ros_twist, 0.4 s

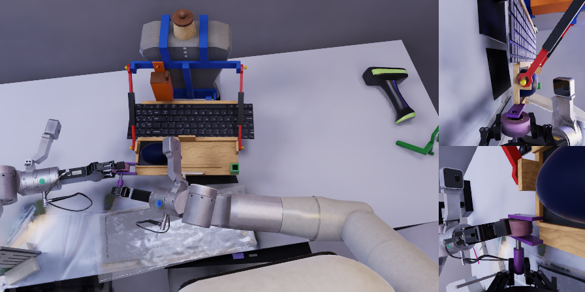R 366 233 101, 43 76 -49, -10 -50 -86, 14. L 426 228 106, 6 -95 -30, -7 -30 95, 40. Camera 124 29 848, 38 -9 -92, -22 -98 0

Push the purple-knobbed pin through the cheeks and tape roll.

right_twist: {linear: {x: 0.026, y: -0.005, z: 0.002}, angular: {x: 0.01, y: 0.03, z: -0.01}}
right_gripper: {position: 0.000}
left_twist: {linear: {x: 0.000, y: 0.000, z: 0.000}, angular: {x: 0.00, y: 0.00, z: 0.00}}
left_gripper: {position: 0.000}
